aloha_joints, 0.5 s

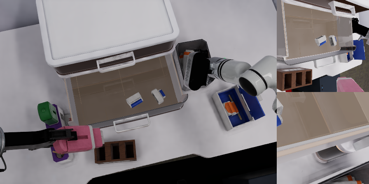R joints 27 101 -111 -67 37 46 -48, 466 -216 95, 50 16 -85, 84 -32 44, 44. L joints -22 -67 90 94 -113 -88 -22, 269 162 344, -2 -72 -70, -1 -70 72, 33. Camera 159 27 978, 27 -6 -96, -21 -98 0
[-0.381, -1.172, 1.573, 1.640, -1.966, -1.536, -0.376, 0.53, 0.467, 1.766, -1.939, -1.174, 0.639, 0.810, -0.839, 0.70]

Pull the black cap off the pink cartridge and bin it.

[-0.371, -1.160, 1.564, 1.622, -1.969, -1.549, -0.358, 0.01, 0.472, 1.778, -1.945, -1.133, 0.651, 0.778, -0.866, 0.87]
